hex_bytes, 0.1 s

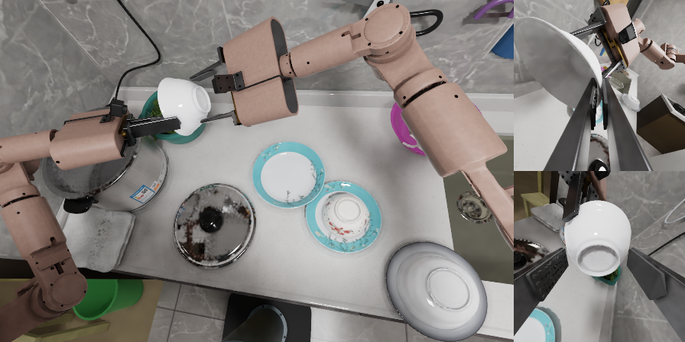R -158 373 331, -89 43 12, -14 -53 83, 76. L -219 374 282, 95 20 26, 32 -43 -84, 5. Camera 684, -13 91 41, 99 14 0

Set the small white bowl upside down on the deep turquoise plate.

7E37F680180B80C803284800800800800800800FFF
